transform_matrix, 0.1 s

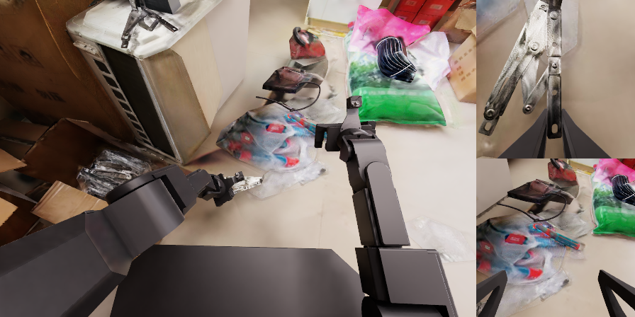R 608 -262 378, 83 -8 -55, 0 -99 14, 99. L 517 37 80, 21 -48 -85, -92 -39 0, 15. Base. Camera 220 23 851, 51 -1 -86, 2 -100 2
right matrix: 0.552 -0.002 0.834 0.608 0.112 -0.991 -0.076 -0.262 0.826 0.136 -0.547 0.378; gripper: 0.099
left matrix: 0.329 -0.921 0.207 0.517 -0.784 -0.389 -0.484 0.037 0.526 -0.003 -0.850 0.080; gripper: 0.015
base: 0.000 0.000 0.000

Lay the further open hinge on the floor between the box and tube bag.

right matrix: 0.554 -0.002 0.833 0.608 0.110 -0.991 -0.075 -0.262 0.825 0.134 -0.549 0.377
left matrix: 0.330 -0.921 0.207 0.516 -0.784 -0.389 -0.483 0.035 0.526 -0.003 -0.851 0.074; gripper: 0.000
